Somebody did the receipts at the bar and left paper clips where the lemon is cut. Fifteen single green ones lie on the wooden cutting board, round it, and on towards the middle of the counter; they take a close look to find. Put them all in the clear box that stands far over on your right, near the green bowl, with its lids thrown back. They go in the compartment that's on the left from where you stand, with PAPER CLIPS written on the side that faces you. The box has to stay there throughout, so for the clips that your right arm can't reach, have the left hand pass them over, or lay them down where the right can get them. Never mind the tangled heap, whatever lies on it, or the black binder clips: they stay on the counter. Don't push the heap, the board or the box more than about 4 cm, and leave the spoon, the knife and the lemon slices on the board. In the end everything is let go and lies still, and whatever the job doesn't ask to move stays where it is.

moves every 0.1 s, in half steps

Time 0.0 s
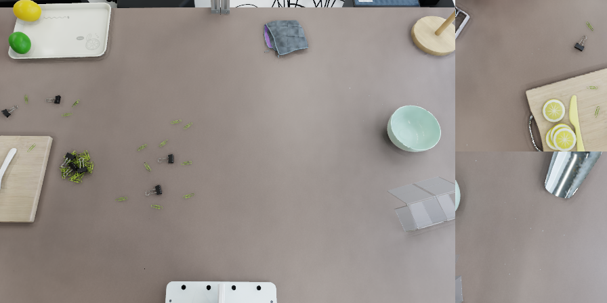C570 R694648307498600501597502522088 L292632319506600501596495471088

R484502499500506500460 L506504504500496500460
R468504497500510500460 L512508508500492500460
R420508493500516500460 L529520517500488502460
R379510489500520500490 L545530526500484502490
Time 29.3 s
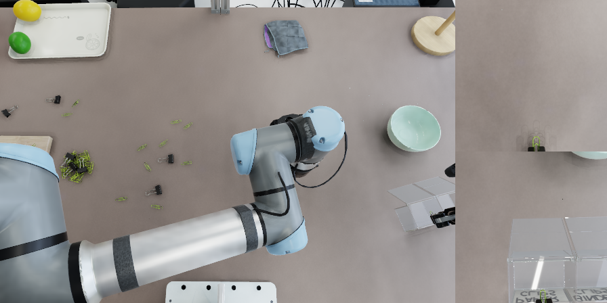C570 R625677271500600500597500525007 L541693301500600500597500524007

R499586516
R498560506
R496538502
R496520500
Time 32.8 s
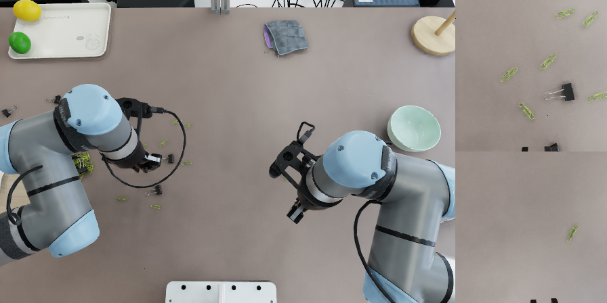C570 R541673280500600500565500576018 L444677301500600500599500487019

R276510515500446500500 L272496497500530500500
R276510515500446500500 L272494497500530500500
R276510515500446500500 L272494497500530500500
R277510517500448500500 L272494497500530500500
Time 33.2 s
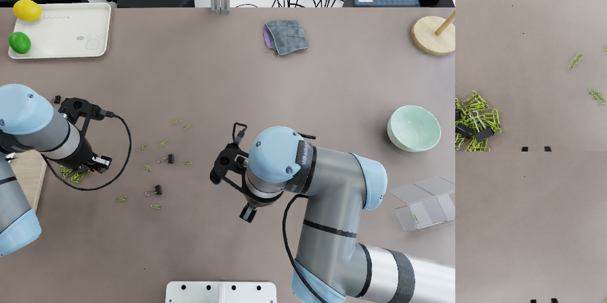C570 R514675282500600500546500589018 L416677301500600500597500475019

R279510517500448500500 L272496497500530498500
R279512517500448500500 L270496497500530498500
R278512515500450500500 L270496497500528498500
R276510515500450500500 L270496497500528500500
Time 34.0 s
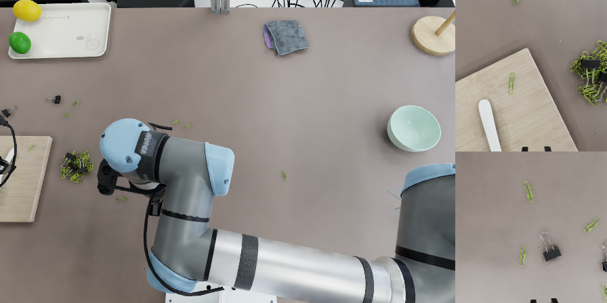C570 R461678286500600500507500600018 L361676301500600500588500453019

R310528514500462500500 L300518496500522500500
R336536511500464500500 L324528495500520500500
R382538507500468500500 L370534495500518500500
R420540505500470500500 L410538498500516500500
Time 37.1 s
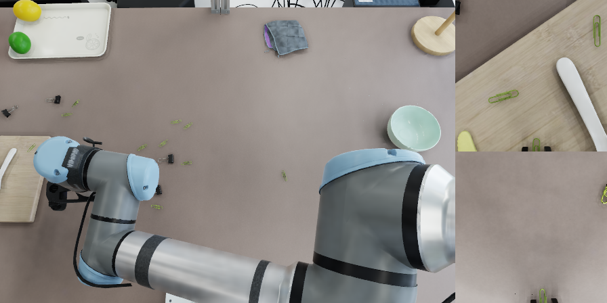C570 R430695286500600500484500599018 L335691303500600500582500442019

R500502500500500500489 L500500500500500500488
R500502500500500500489 L500500500500500500488
R500502500500500500489 L500500500500500500488
hold
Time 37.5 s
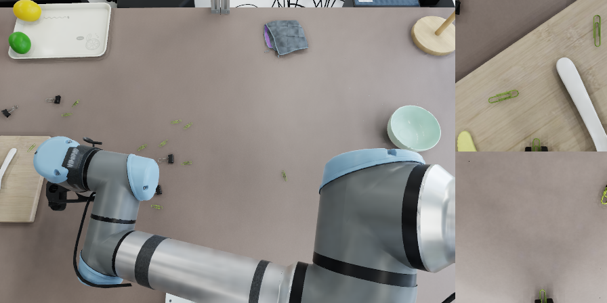C570 R430695286500600500484500599008 L335691303500600500582500442009

R502484500 L500484500500500500495
R502466500 L500466500
R522430499500504500500 L518438493500496500500
R540398498500512500500 L534416489500492500500
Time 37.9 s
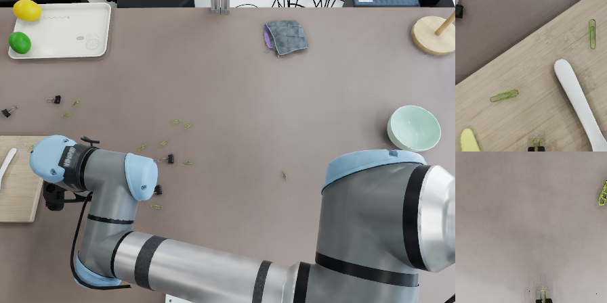C570 R431691285500600500485500599007 L335688303500600500582500443007

R594394498500520500500 L583416473500488500500
R642398496500526500500 L627424461500484500500
R684422493500532500500 L666446447500482500500
R714442489500536500500 L692466440500480500500
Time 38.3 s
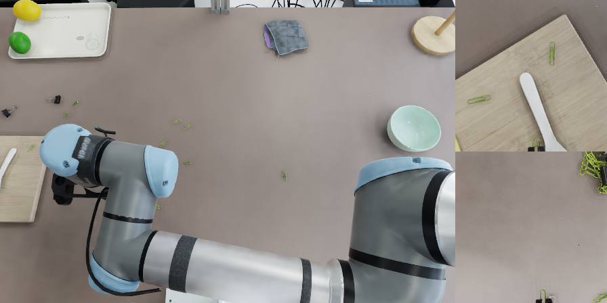C570 R444680285500600500494500600007 L349679299500600500585500447007

R730460487500540500500 L708482436500478500500
R738470486500544500500 L714492437500476500500
R740478486500546500500 L722498443500474500500
R742480486500550500500 L724500449500472500500
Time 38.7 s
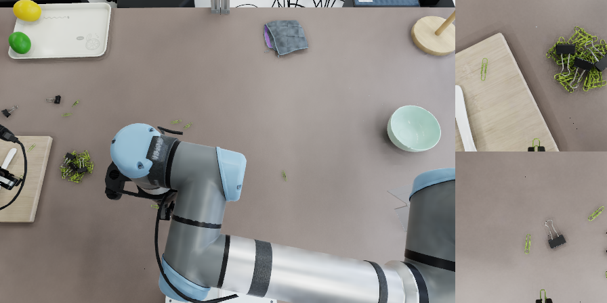C570 R472677283500600500512500599007 L374678292500600500590500456007

R742482486500552500500 L726500457500472500500
R742482486500554500500 L729500465500470500500
R742482486500554500500 L729500475500470500500
R740482486500556500500 L729500483500468500500
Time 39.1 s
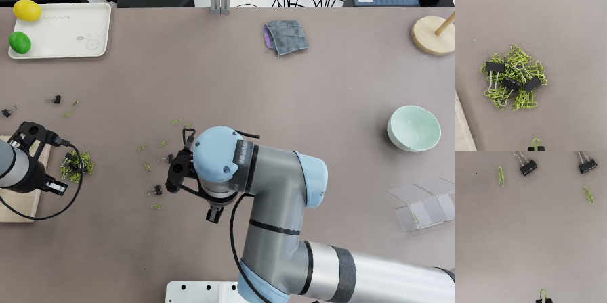C570 R501675281500600500533500594007 L401678288500600500595500467007

R740482486500556500500 L730500493500468500500
R740482484500556500500 L730500501500468500500
R740482484500558500500 L729502509500468500500
R738482484500558500500 L729502515500468500500
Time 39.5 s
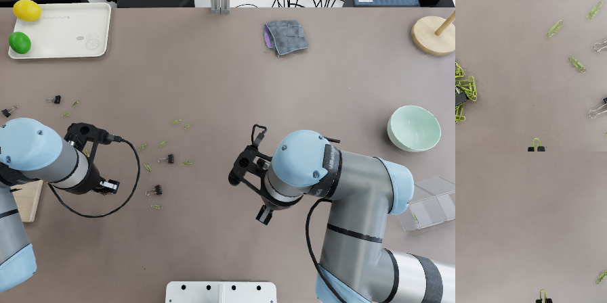C570 R530674279500600500554500584007 L429678288500600500598500480007

R738480484500558500500 L729502519500468500500
R738480484500556500500 L729502523500468500500
R738480484500556500500 L729502523500468500500
R736480484500554500500 L729502525500468500500
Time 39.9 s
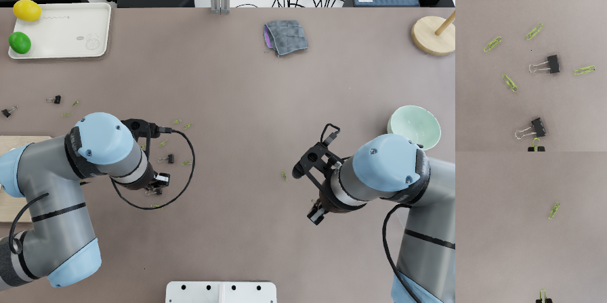C570 R555673278500600500571500571007 L453679290500600500600500492007

R736482484500552500500 L729502525500468500500
R736482484500552500500 L729502525500468500500
R738482484500550500500 L729502525500470500500
R738482484500548500500 L729502523500472500500
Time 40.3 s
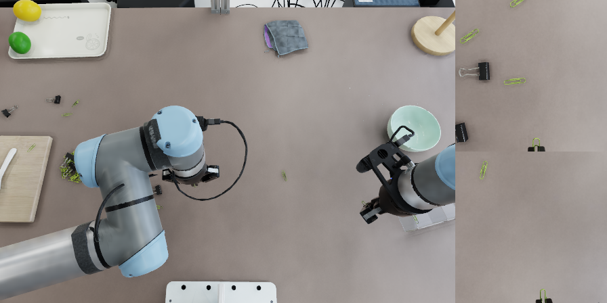C570 R587671276500600500586500552007 L484680294501600500600499507007

R736484484502544500500 L729502523500474500500
R733488482502542502500 L729504523500474500500
R704518484502538502500 L723518523500476500500
R680548487500534500500 L719532523500478500500
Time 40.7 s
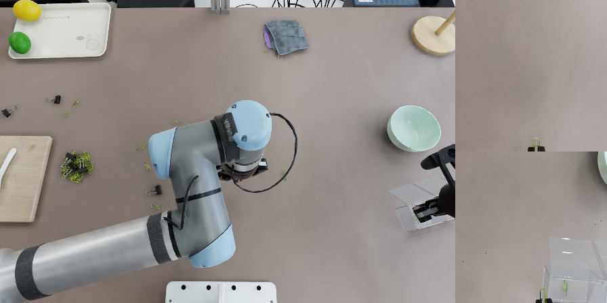C570 R614671274500600500593500536007 L511681297500600500598500517007

R626584489500526500500 L677558519500480500500
R582608493500518500500 L639578514500482500500
R548602496500512500500 L590576508500486500500
R524590497500506500500 L552570504500492500500
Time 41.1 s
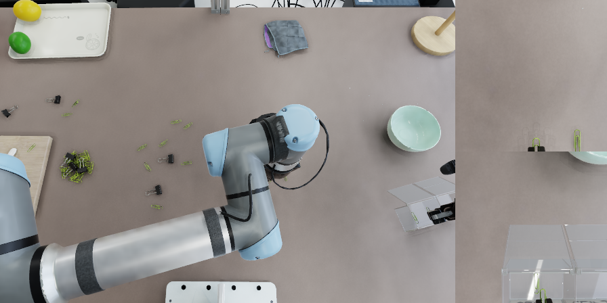C570 R625680273500600500596500528007 L528688299500600500597500524007

R510560500 L528548501
R504538500 L514530499
R500520500 L508516500
R500510500 L504508500
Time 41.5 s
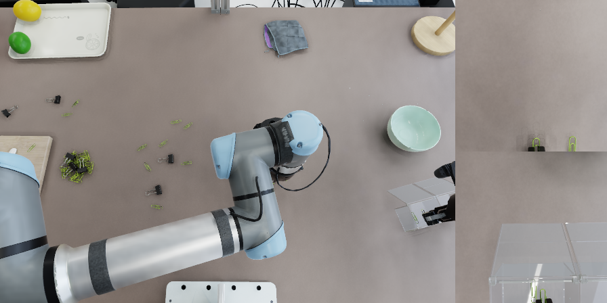C570 R627687273500600500596500526007 L532694299500600500597500526007

R500504500
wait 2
L500496500
L500496500
hold
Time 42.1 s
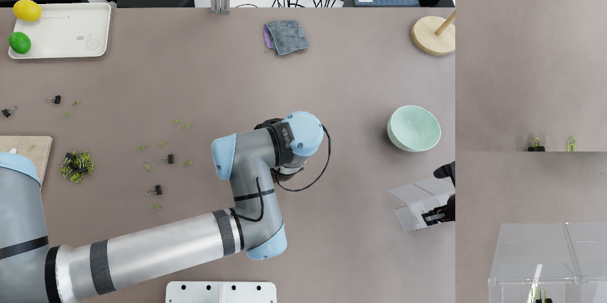C570 R627688273500600500596500526007 L532694299500600500597500526007

hold
hold
hold
hold
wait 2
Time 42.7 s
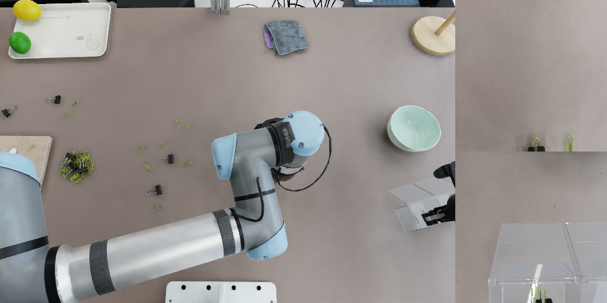C570 R627688273500600500596500526007 L532694299500600500597500526007

R500498500500500500511 L498500500500500500511
R500496500500500500511 L498498502500500500511
R498482500500500500511 L498484502500500500511
R500468500500500500511 L498468502500500500511
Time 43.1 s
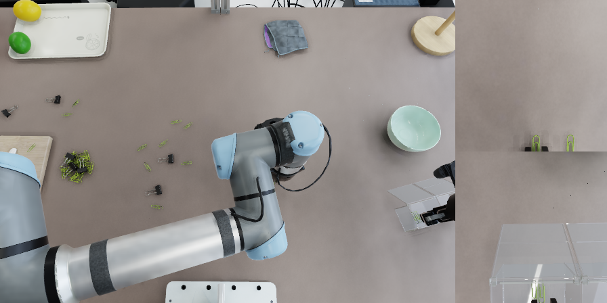C570 R627687273500600500596500526017 L532693298500600500597500526016

R498432500 L482434503500496500505
R498400500 L466406503500492500500
R462392508500498500500 L418402509500486500500
R428396513 L372406513500482500500
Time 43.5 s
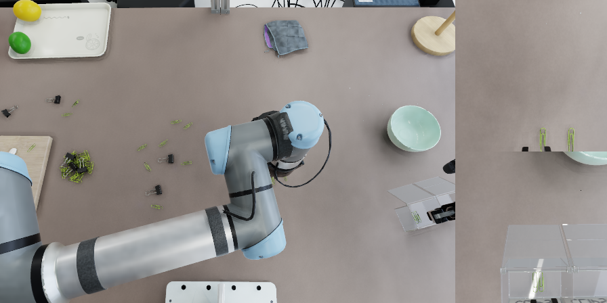C570 R625677274500600500596500527018 L528684299500600500596500528018

R379424521500494500500 L331432519500480500500
R339452529500494500500 L303454520500478500500
R309476534500492500500 L285472521500476500500
R291492535500490500500 L277484521500474500500
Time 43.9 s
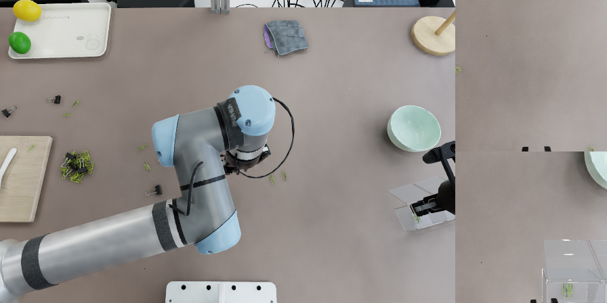C570 R608670277500600500596500529018 L506678301500600500593500537018

R281502535500490500500 L273490523500470500500
R277506535500490500500 L271494523500470500500
R275510535500490500500 L271494523500468500500
R277514537500490500500 L271494523500466500500
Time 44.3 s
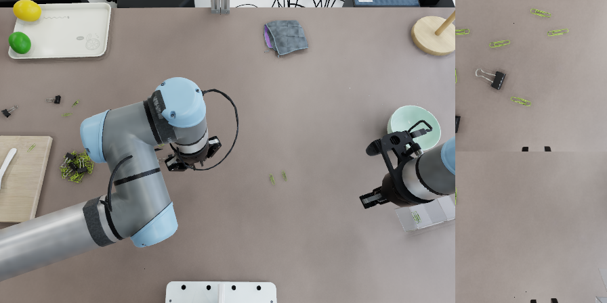C570 R585671281500600500595500532018 L482677304500600500589500546018

R275514537500488500500 L271494523500466500500
R275514537500488500500 L273496521500466500500
R275514537500488500500 L273496521500464500500
R275514537500488500500 L273496521500464500500
